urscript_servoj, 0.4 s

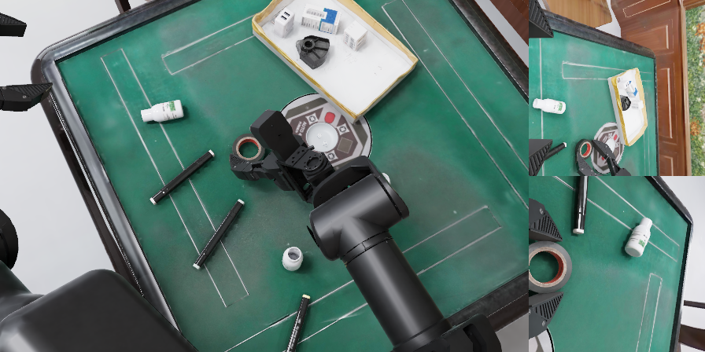R joints -61 -17 82 -86 -43 36 27, 424 195 26, 0 71 -71, 100 0 0, 62. L joints 37 25 82 -147 25 66 -73, 265 456 254, 76 -27 -59, -36 -93 -3, 108. Camera 166 -80 968, 24 21 -95, 67 -74 0
servoj([-1.0637, -0.3028, 1.4248, -1.5029, -0.7566, 0.6220, 0.4632]) # right
rq_move(108) # right
servoj([0.6444, 0.4447, 1.4288, -2.5730, 0.4335, 1.1473, -1.2771]) # left
rq_move(0) # left

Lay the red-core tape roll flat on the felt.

servoj([-1.0530, -0.2995, 1.4338, -1.4868, -0.7457, 0.6043, 0.4660]) # right
rq_move(133) # right
